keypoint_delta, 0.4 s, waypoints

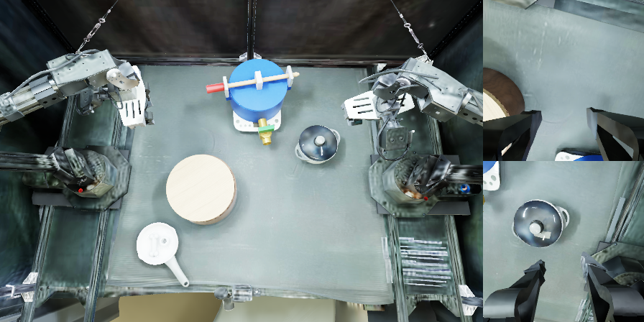R 295 704 324, -3 100 1, 98 3 17, 41. L -245 724 349, 2 100 1, -19 0 98, 42. Camera 924, 0 96 29, 100 0 0

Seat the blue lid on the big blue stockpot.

R492510504506503492514498495 L493506499493499504495499495
